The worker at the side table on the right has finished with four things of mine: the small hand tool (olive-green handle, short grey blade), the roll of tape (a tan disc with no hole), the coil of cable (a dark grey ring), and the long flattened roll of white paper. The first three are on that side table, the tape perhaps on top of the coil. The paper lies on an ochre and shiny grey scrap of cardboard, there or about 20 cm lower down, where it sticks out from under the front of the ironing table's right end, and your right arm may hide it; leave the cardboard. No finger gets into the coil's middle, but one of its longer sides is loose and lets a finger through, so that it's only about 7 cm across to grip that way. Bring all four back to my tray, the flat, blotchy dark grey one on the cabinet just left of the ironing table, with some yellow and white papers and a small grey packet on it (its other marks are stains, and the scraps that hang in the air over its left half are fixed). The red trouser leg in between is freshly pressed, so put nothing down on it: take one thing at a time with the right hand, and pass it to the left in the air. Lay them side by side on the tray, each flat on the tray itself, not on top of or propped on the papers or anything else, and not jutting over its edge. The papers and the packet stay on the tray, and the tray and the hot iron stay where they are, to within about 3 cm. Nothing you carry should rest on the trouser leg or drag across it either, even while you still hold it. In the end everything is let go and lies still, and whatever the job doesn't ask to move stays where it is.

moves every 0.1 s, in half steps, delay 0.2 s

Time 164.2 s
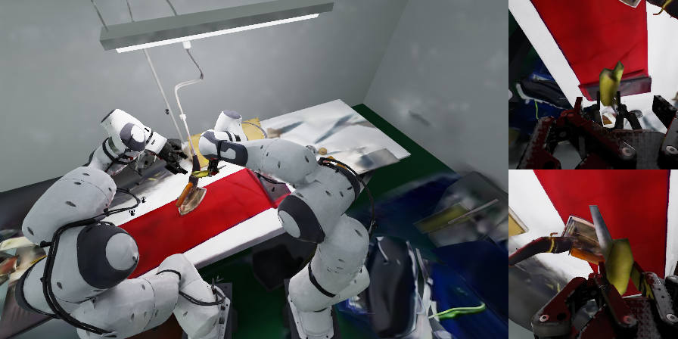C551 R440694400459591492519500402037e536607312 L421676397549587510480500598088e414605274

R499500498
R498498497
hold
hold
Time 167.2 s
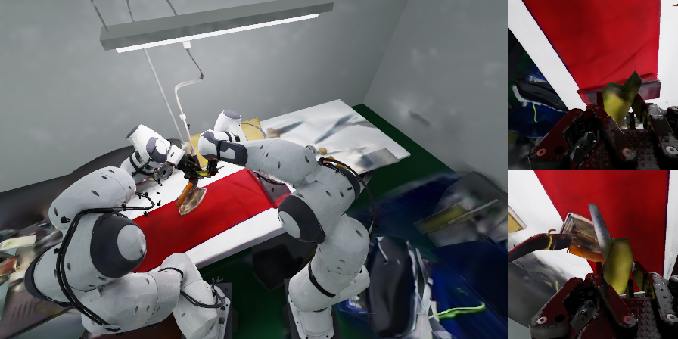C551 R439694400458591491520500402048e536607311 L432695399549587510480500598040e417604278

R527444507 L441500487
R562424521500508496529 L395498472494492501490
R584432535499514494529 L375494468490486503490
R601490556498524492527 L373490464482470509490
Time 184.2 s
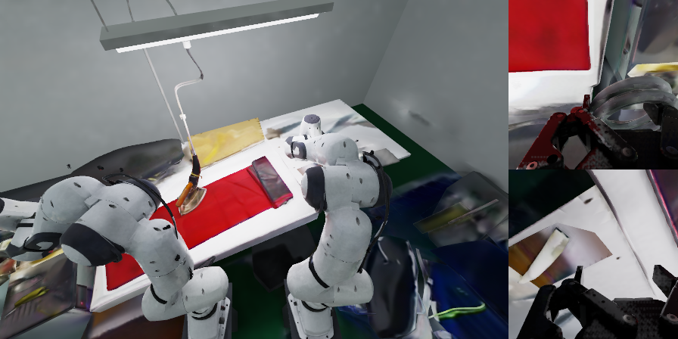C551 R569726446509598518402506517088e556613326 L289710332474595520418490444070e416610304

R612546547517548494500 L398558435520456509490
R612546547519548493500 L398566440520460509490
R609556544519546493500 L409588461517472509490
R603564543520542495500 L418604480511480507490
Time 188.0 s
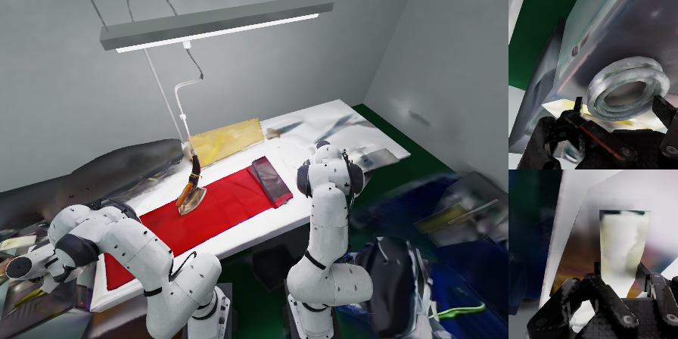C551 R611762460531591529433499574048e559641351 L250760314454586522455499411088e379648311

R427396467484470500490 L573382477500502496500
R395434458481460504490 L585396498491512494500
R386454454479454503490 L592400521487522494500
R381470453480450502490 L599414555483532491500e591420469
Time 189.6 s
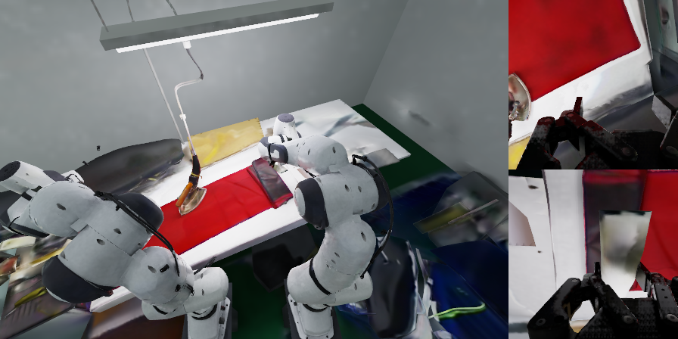C551 R522717430494599510413499451048e549607315 L322693357496598518400496499088e426602286

R380464456498450513490 L613464560501552486500
R380464456499450514490 L617470555502550485500
R383464456502448515490 L618474553505550485500
R383464456505448516490 L624478551508550486500
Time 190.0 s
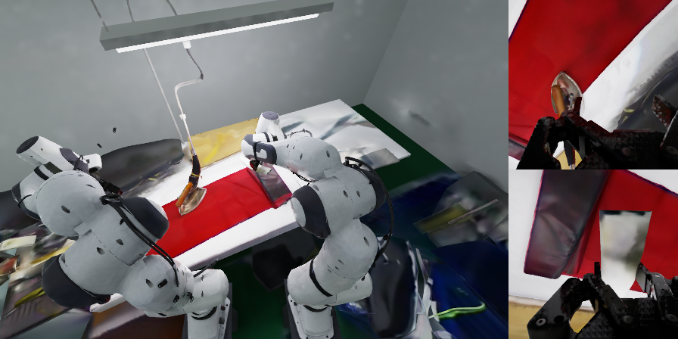C551 R496710420483598504439492421048e545606311 L346685371511598515408505538088e429601283

R380466456505450516490 L628480546508550486500
R380466456505450516490 L630486541510548485500
R381466457506450517490 L631488540511548484500
R387468460509454518490 L630490538513548483500
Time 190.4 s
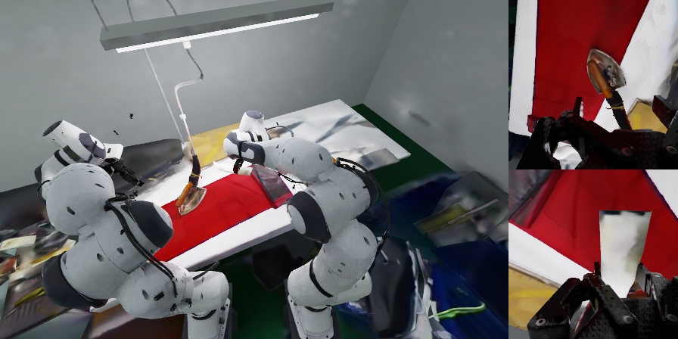C551 R470703411472596498474491404048e542606310 L372680382526596513430509571088e431601282

R393468462510456517490 L630488538516548483500
R410474470509462515490 L620490537517542485500
R422478475507470512490 L613490532517538485500
R462488488504484507490 L584492524512530488500
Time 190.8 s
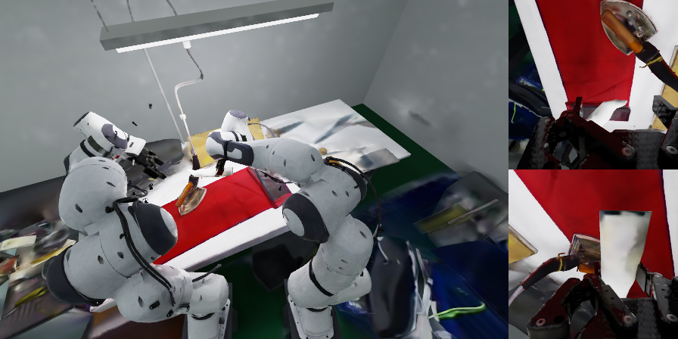C551 R447696403462592493509496401048e539607312 L400677391540591511461506592088e433600282

R490494495 L564494517508522490500
R504498500 L528498509504510495500
L510500501
R500498496
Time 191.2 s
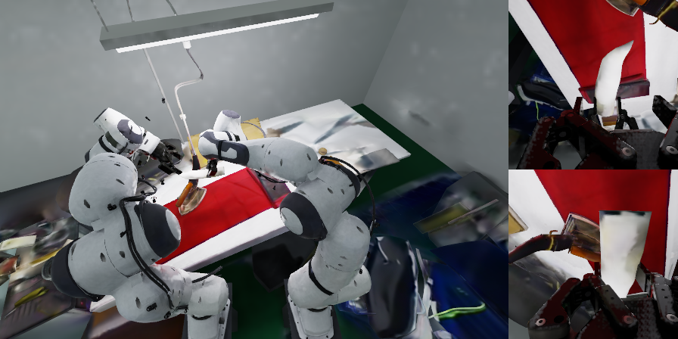C551 R439694401459591491519499402048e537608314 L416676397548587509480500598088e434600283

R500498496 L501500497
L502500496
L502500496
L502500496
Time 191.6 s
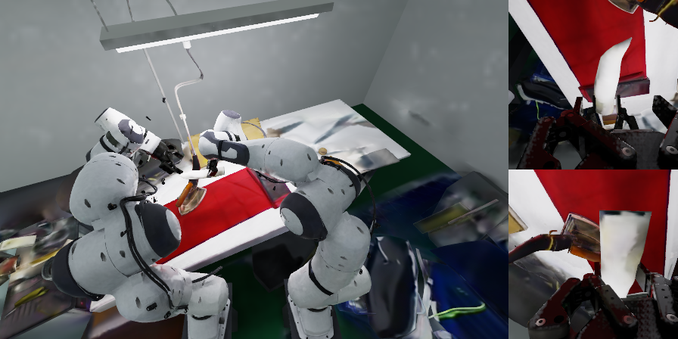C551 R440694401459591491519499402048e538608313 L416676397549587510480500598088e434600283

hold
hold
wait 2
L512520500500500500486
L523540500500500500486
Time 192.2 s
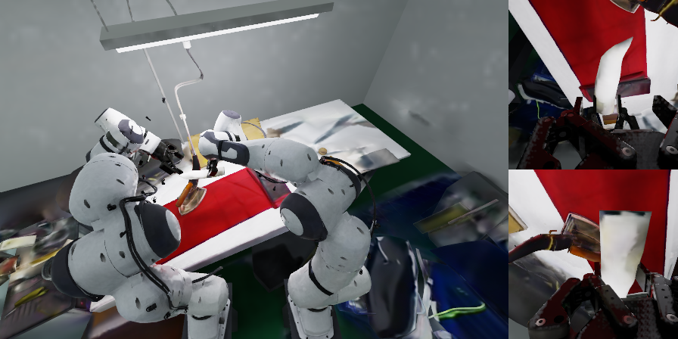C551 R440694401459591491520500402048e538608313 L416676396549587509481500598088e434600282

L534556503502500499489
L536556506
L531550505
L526544508
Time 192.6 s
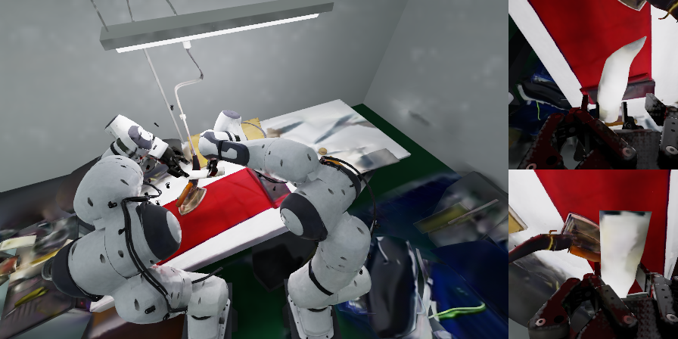C551 R440694401459591491520500402048e538608313 L422684396549587509481501598073e434600282

L519534507
L514528508
L509516506
L505508504
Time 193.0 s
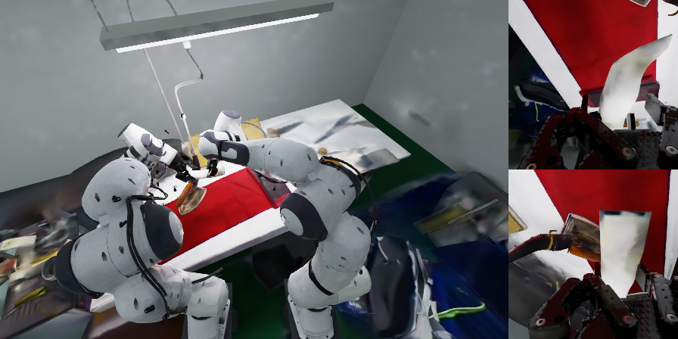C551 R440694401459591491520500402048e538608313 L427692397549586509481501598073e435600283

L500502504501500502460
L499502503500500500460
L501502502500500500460
L501502502500500500460
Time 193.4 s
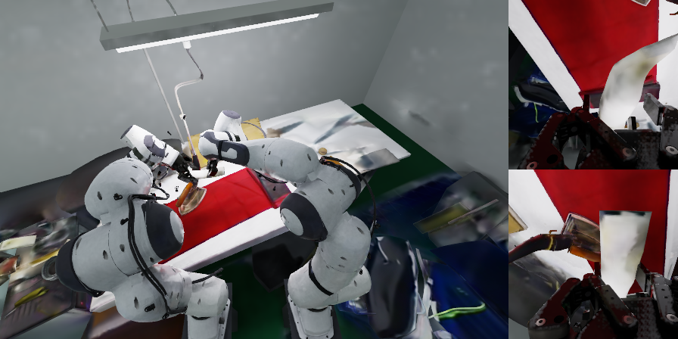C551 R440694401459591491520500402048e538608313 L428694397549587509481500598065e435600284

L500502500500500500460
R499498505 L502502499500500500460
R499498505 L502502499499500498460
R499498505 L502502499499500498460
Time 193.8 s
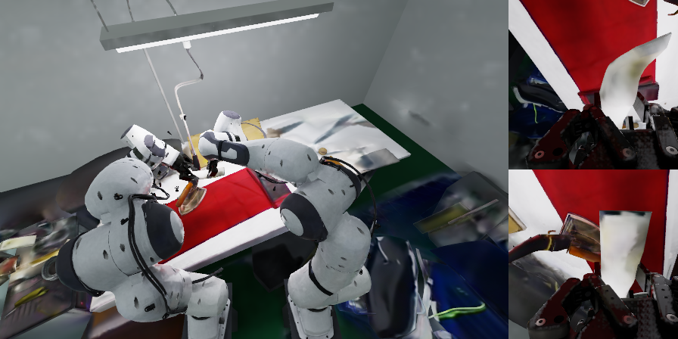C551 R440695400459591491520499402048e538608313 L427694398549587510481500598046e435600284

R498498504
R498498504
L501502497
L502502496
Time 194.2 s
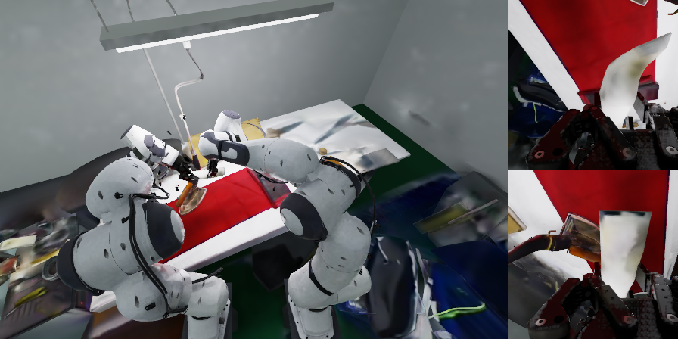C551 R440694400459591491520499402048e538608313 L427694398549586510480500598046e435600284

L502502496
L502502496
L502502496
R499498503500500500523 L502502496
R499498503500500500523 L502502496
R499496503500500500523 L502502496
R503498498500500500517
R517478494497500499508 L464494498
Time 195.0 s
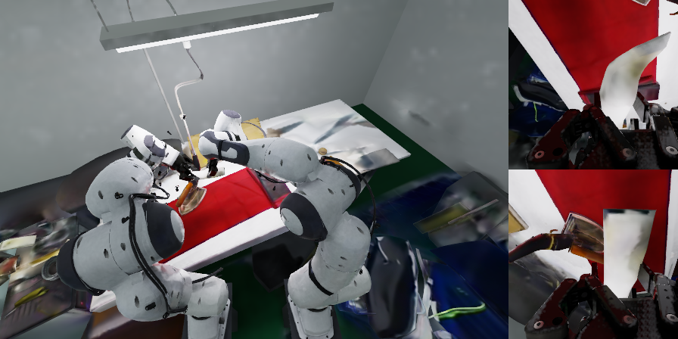C551 R439693401458591492519500402059e538608313 L428695397550586509481501598046e435600284

R529448499 L435496490
R560424510498504497517 L394498475495492503490
R583428522499510494517 L377496471489484504490
R604484545500524488515 L377490467481470507490
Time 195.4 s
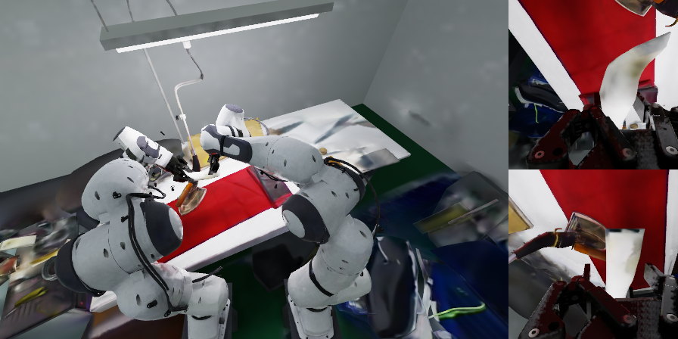C551 R443686403458591493518500402072e539606311 L418694395549587510479501598046e434600285

R609532556501534486506 L386488466473458509490
R607560561502536487500 L393488469472454512490
R607550561503536489500 L392488467472454512490
R611542559504536488500 L389488467475452513490
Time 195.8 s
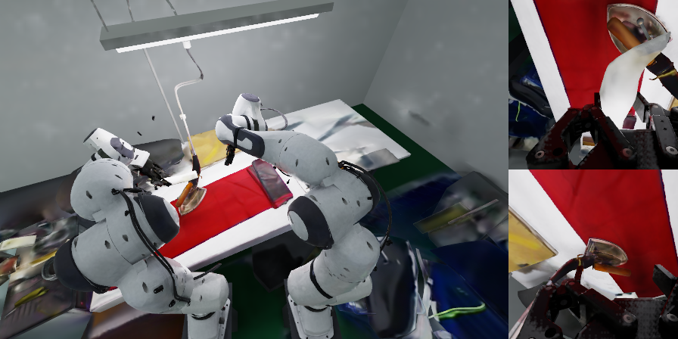C551 R465684414465594501497500400088e543604307 L393693387542591508454514588046e432601287

R608546559505536490500 L390488466476452514490
R606548560506536491500 L395490465478452513490
R610548562505536492500 L396494463479452512490
R607546561506538494500 L397496457480450514490
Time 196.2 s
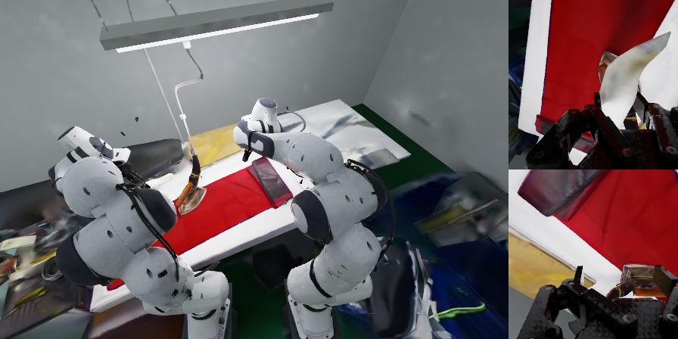C551 R488693428473595514469505405088e546605309 L370691379531595504424522562046e429602291

R607546561509538495500 L401498452482450516490
R607546561511536496500 L406502449484450517490
R607546561510536497500 L407508446487450517490
R607546561511536498500 L411512442487450517490
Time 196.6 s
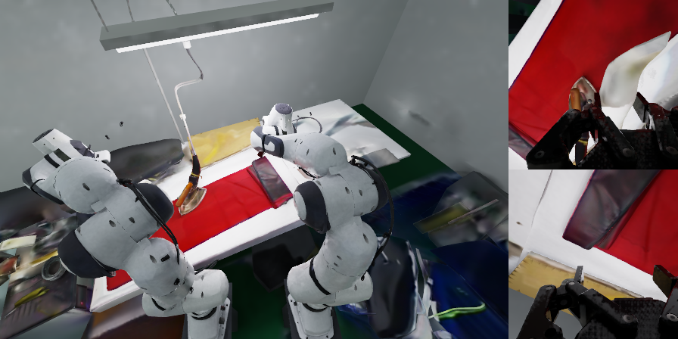C551 R512702443482595526443512418088e548607315 L348690369520598499405520525046e427604295

R608546563512536500500 L414514440488448519490
R605546563513536502500 L417516436491448520490
R606546564513536502500 L419520432493450519490
R606544564514534503500 L422524425493450519490
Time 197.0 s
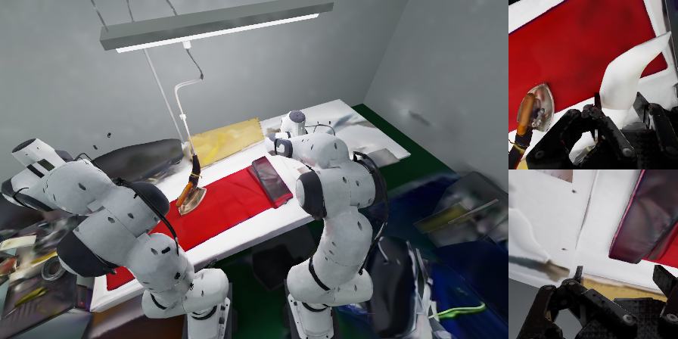C551 R535712457491592538423518439088e552611323 L329693356508600496401508485046e424605296

R606544564515534505500 L423524427494448520490
R608544566516534507500 L428528427496448521490
R606546567516534507500 L428530420497450523490
R606546567517532509500 L430532416499450522490
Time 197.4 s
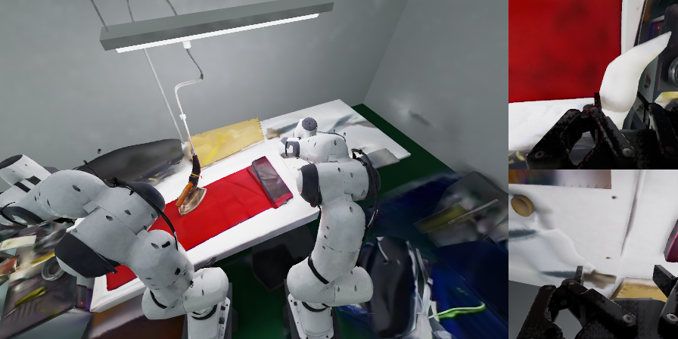C551 R559721471500587550409521464088e555620334 L313698340497600492415493448046e422605297

R606544567517532509500 L432532418500450523490
R608544566520532509500 L430532416502450522490
R604544568521530511500 L432534418505450523490
R604546568522530513500 L432534415506450525490e474516518
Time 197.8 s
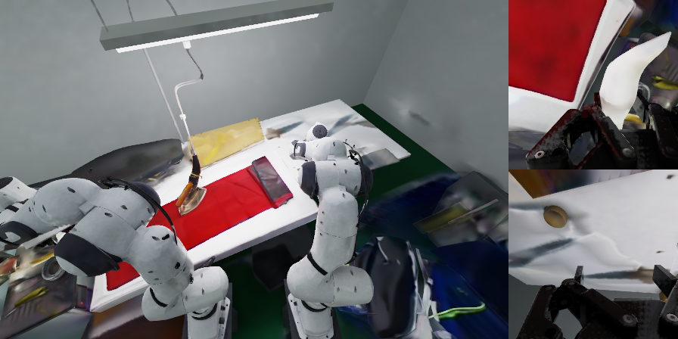C551 R582730485509580560402518491088e560633346 L299705321486598488443482420046e419607298

R610544569520530514500 L432534415507450526490e468520521
R602550569520526514500 L433534416508452525490
R599560567522524513500 L429534417508452525490
R568582548515516510500 L429532417511452526490
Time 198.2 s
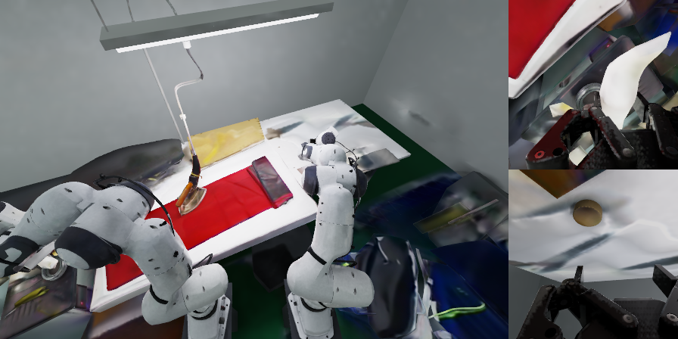C551 R605740499517570569402508516088e567654356 L285712302474595484482479404046e413611302

R535596530509508506500 L429530417513452525490
R506576513 L428540415514454527490
R503552505 L423550418514456527490
R503522501 L426580432511466522490
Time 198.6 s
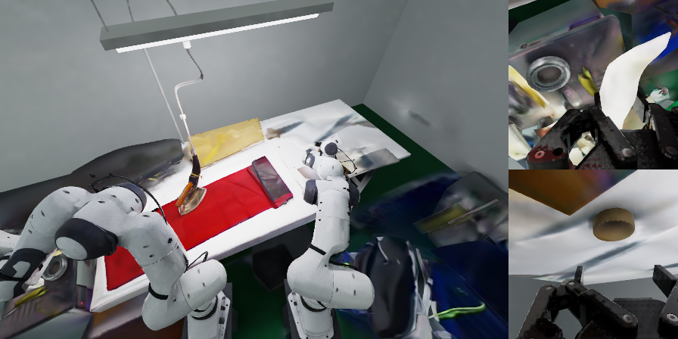C551 R617757507521564574404500527088e573681360 L271720282464591480522488403046e403619307

R501506502 L429596445509476515490
L442602470506490510490e423572481
L452600482
L466572495
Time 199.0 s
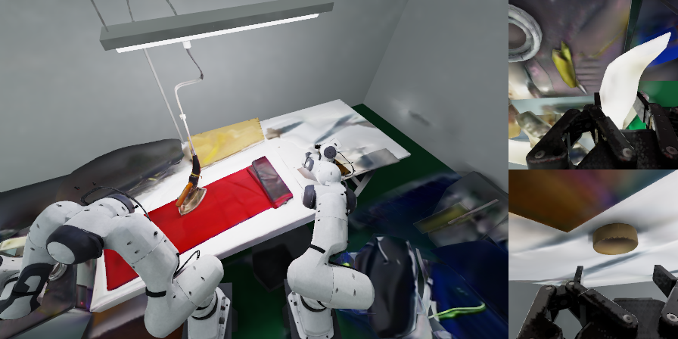C551 R617762508520564574404500527088e573689360 L258738268457588478545499410046e387632307

L474552495
L484518500
L491500501
L496492500
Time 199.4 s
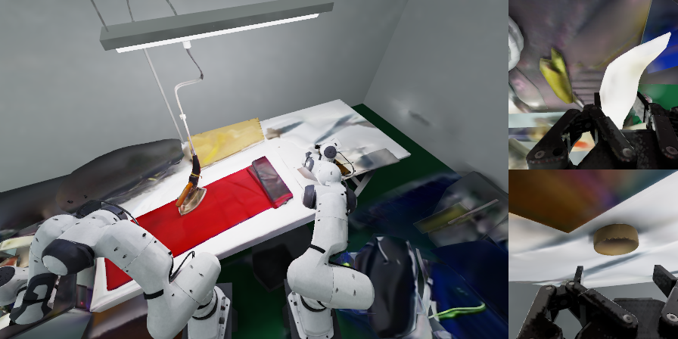C551 R618762508520564574404499527088e573689359 L253754266457587478545500410046e378643304

L498496501
hold
L498496501
L498496501
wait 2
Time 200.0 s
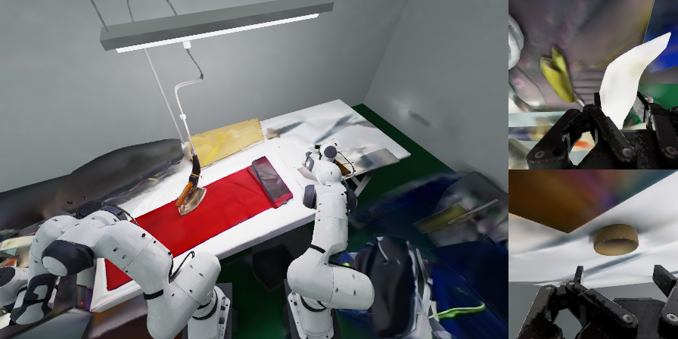C551 R618762507520565574404499527088e573688359 L252753266456587479544500410046e377644304

hold
R500520500 L500522500
R501542502 L501546502
R502548503 L497564502
R502538503 L492562502
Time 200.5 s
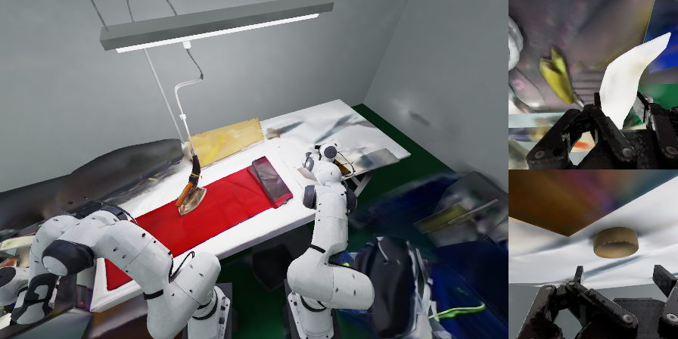C551 R617765507520565573404499527088e573691359 L253756266456587478544500410046e377645304

R500514504 L494542501
R500502504 L496526500
R499500503500500500460 L496512500
R498502501500500500460 L496506500
